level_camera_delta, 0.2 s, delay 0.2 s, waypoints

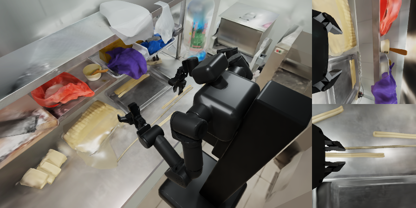R 163 1123 1035, -12 98 -12, -71 0 70, 36. L -200 984 753, -60 27 75, 78 0 62, 107. Camera 1171, 0 78 63, 100 0 0

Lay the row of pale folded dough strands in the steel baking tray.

R500510500500499500499
